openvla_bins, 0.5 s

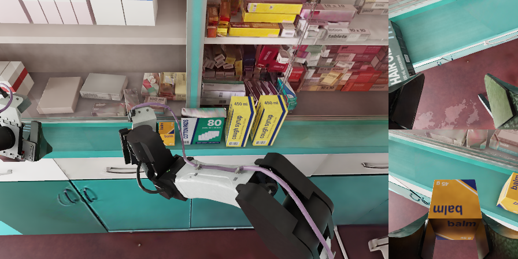R -168 38 715, -47 -44 76, 88 -25 40, 47. L -446 40 696, 21 -15 97, 96 24 -17, 86. Camera 1591, 3 -63 -78

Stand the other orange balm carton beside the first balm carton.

125 117 166 156 162 149 126 75 125 147 95 99 104 253
